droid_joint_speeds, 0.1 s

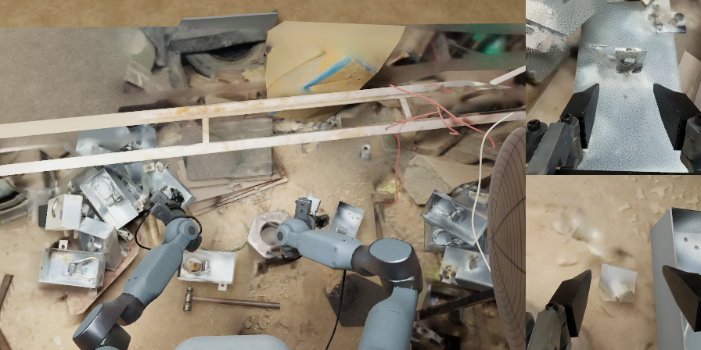R joints -7 66 -79 64 118 7 58, 556 -252 72, 47 -38 -80, -34 -91 23, 61. L joints 38 -70 16 -56 -84 -14 -42, 631 269 86, 68 30 -67, 64 -68 35, 45. Camera 79 -25 1546, 39 -3 -92, -2 -100 2

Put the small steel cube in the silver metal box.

[-0.16, 0.15, 0.10, -0.24, -0.01, 0.34, 0.04, 0.39, 0.00, 0.00, 0.00, 0.00, 0.00, 0.00, 0.00, 0.54]
